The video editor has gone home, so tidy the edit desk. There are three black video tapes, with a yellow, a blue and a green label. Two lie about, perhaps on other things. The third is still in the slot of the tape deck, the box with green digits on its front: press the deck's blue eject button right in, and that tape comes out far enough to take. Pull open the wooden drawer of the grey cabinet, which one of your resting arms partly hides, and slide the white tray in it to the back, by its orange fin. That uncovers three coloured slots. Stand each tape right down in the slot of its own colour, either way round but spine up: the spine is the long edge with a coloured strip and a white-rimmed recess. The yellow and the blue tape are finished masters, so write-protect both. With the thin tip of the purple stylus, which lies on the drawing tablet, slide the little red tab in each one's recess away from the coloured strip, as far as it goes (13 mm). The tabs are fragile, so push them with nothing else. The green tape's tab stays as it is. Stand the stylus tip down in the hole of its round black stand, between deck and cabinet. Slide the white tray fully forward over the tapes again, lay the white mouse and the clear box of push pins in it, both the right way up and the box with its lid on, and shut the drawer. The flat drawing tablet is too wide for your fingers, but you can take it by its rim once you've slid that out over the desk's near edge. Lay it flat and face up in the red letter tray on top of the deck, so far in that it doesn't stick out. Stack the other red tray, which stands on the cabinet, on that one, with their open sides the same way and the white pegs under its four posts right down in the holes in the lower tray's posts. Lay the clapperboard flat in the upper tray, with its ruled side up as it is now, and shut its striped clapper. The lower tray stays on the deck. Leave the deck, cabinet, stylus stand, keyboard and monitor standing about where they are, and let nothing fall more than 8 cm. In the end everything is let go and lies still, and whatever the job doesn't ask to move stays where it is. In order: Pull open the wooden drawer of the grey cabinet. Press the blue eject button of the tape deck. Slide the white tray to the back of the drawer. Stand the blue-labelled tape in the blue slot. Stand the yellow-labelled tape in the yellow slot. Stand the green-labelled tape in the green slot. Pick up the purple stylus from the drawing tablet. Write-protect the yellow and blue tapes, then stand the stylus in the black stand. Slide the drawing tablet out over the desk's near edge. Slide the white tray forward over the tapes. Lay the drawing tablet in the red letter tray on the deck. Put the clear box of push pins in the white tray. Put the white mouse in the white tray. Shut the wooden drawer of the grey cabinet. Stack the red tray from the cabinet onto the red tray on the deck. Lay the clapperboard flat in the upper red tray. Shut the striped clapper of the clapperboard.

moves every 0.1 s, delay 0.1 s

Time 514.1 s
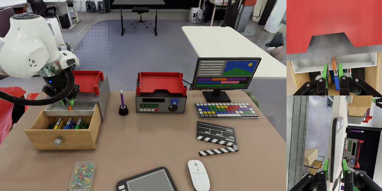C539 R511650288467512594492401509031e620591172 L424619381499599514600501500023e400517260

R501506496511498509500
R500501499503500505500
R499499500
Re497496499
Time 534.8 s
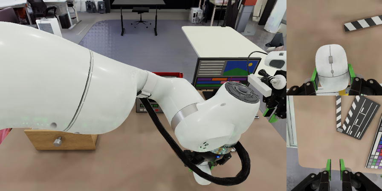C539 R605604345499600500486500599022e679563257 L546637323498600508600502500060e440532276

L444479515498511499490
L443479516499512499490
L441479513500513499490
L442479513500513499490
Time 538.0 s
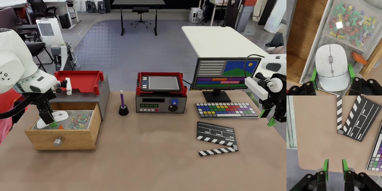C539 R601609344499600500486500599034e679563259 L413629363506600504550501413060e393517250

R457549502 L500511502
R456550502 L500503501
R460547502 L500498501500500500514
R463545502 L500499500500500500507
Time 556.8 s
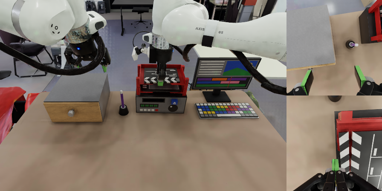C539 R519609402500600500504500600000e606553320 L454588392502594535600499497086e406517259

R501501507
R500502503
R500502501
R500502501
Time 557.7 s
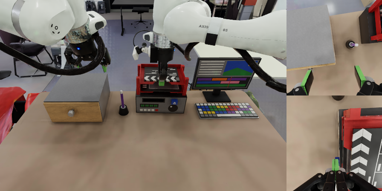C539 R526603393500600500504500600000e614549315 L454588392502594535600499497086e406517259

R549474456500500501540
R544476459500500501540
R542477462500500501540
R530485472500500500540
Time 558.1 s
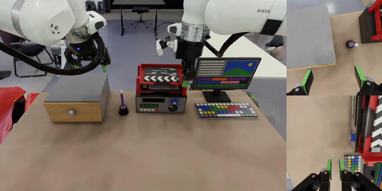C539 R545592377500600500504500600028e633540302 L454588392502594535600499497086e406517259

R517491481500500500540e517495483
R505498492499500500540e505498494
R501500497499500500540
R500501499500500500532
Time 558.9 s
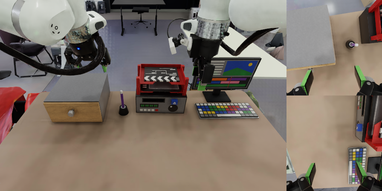C539 R549590372500600500504500600086e639538296 L454588392502594535600499497086e406517259

hold
hold
hold
hold
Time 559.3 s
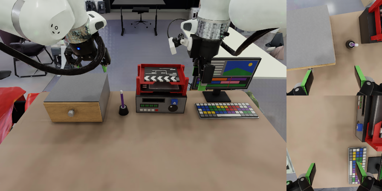C539 R549590372500600500504500600086e639538296 L454588392502594535600499497086e406517259

hold
hold
hold
hold
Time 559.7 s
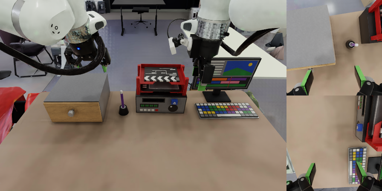C539 R549590372500600500504500600086e640538296 L454588392502594535600499497086e406517259

hold
hold
hold
hold
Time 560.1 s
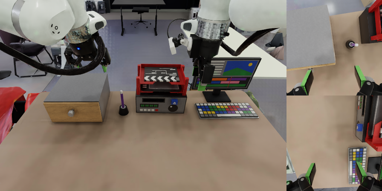C539 R549590372500600500504500600086e640538296 L454588392502594535600499497086e406517259

done
